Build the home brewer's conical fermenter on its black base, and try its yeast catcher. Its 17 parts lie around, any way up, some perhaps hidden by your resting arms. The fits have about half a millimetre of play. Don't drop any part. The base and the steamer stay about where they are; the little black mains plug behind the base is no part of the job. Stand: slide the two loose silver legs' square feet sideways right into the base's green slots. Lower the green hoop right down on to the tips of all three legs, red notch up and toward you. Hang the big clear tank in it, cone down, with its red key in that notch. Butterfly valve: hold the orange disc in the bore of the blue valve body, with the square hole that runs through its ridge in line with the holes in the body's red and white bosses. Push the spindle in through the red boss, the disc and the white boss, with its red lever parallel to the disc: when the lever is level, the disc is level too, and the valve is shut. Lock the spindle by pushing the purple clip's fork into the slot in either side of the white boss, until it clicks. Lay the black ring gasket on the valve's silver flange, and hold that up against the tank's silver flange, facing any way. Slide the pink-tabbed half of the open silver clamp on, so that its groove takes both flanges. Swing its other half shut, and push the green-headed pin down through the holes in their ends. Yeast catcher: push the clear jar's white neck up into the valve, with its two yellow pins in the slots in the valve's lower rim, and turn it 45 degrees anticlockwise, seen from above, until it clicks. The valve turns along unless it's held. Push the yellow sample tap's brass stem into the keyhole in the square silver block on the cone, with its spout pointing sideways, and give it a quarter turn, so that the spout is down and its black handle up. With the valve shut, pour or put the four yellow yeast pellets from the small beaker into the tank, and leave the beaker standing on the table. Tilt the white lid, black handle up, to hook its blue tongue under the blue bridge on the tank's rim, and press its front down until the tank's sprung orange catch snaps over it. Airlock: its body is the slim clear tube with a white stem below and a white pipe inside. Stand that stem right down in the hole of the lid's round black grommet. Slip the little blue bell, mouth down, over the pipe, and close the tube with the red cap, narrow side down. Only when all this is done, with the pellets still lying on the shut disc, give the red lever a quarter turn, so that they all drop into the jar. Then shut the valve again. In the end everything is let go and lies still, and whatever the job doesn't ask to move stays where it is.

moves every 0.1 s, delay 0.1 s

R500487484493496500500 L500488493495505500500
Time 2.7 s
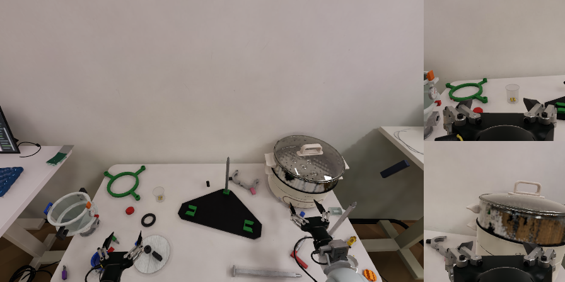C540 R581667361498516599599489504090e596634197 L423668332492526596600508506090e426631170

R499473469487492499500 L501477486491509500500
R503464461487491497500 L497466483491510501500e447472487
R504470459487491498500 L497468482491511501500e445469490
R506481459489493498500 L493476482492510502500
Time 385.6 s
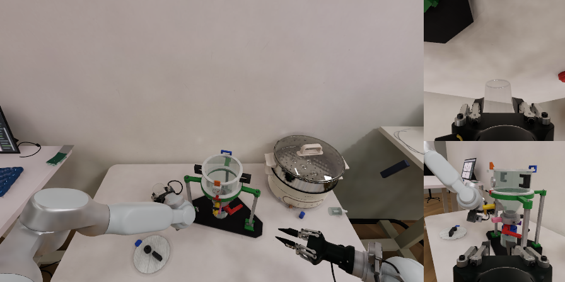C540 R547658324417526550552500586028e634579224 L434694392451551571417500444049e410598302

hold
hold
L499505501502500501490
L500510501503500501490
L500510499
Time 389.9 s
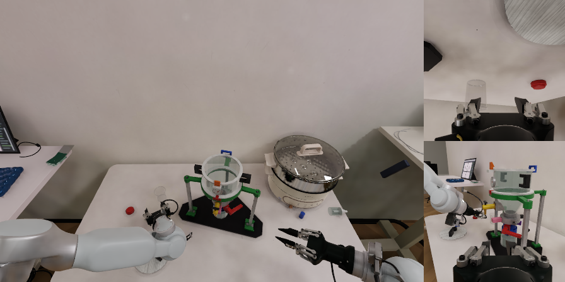C540 R547658324417526550552500586028e634579224 L434692372462550578410498457061e391605286

L492495471496510499500
L503494474496512499500
L504492472495517499500
L501492469495518500500e465478468
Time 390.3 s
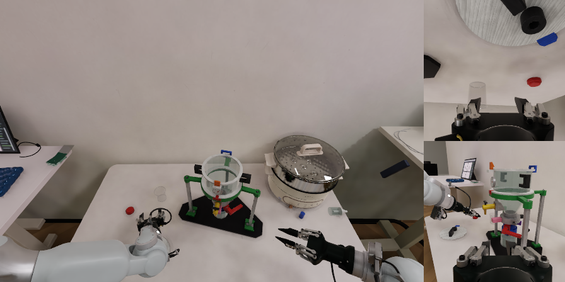C540 R547658324417526550552500586028e634579224 L431690360477555580403496475061e377600276

L506492470495518500500e470480469
L511496469495518499500
L510498470495518499500
L511500469495518500500
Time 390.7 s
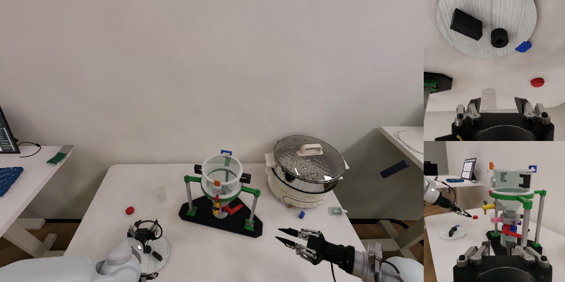C540 R547658324417526550552500586028e634579224 L434688349498560580400496501061e365591265

L511500468495517500500
L511504465494517500500
L511505464495518500500
L508508466495517500500
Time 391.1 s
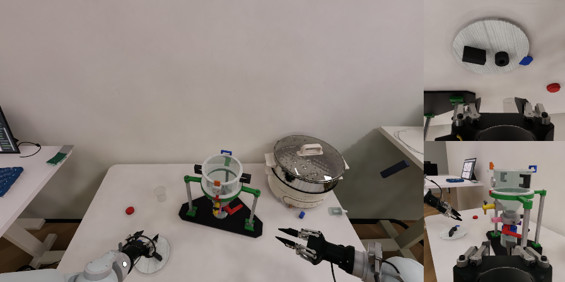C540 R547658324417526550552500586028e634579224 L439689335518565573404497527061e359584256

L505509469496514500500
L503507477497510500500
L502508481497508500500
L501508485498507500500
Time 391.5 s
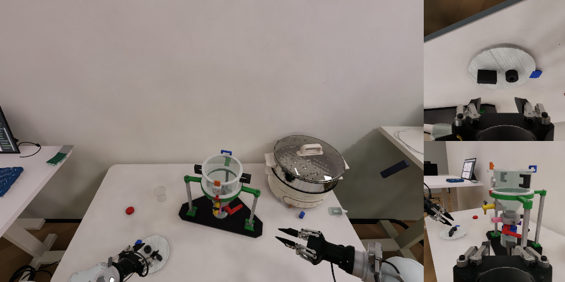C540 R547658324417526550552500586028e634579224 L441692325530569566410499543061e357579250

L499508488498505501500
L498508490498504501500
L499506492499504500500e498501492
L498506493499503500500e498501492
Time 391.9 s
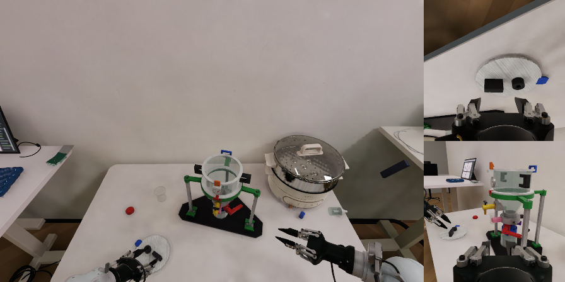C540 R547658324417526550552500586028e634579224 L442694321535570563413499549061e356579249

L498506492499502500500
L500505492499503500500
L499505493499503500500
L498504496
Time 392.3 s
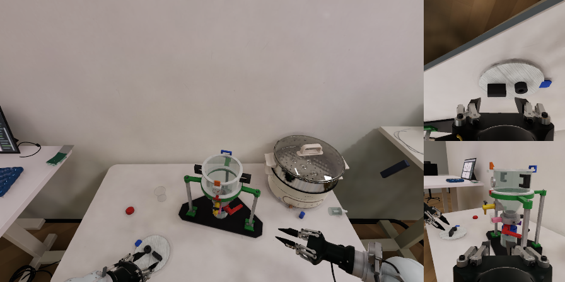C540 R547658324417526550552500586028e634579224 L442695319538570561415500553061e356579247

L498502498
L499501498
L499501498
L500501498
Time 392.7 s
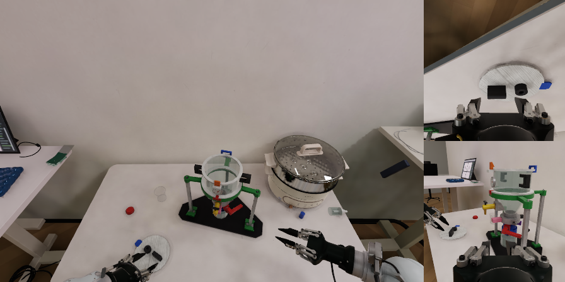C540 R547658324417526550552500586028e634579224 L441696318537570560415500553061e356579247

hold
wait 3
L503506505
L505511509
L505512511
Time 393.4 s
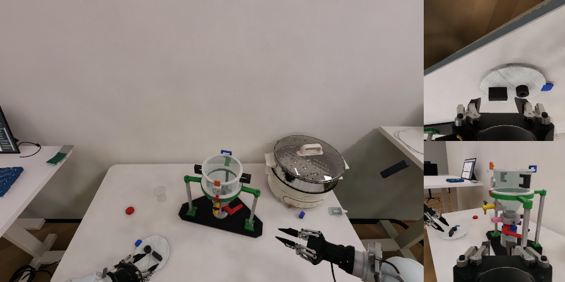C540 R547658324417526550552500586028e634579224 L443698319538571560415500553061e356580248

L502509510
L502507508
L502506507
L502505507
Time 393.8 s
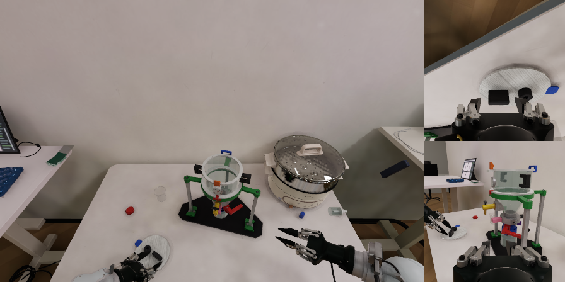C540 R547658324417526550552500586028e634579224 L444701322538571560415500553061e358583252

L502505507
L502505507
L501504505
L500502504
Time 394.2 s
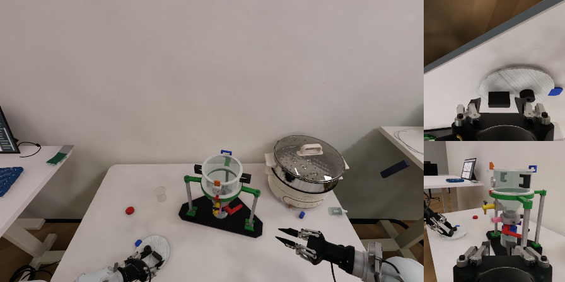C540 R547658324417526550552500586028e634579224 L445703323538571560415500553061e359585254

L499500503
L500500502
hold
L500500502
hold
L500499501500499501460
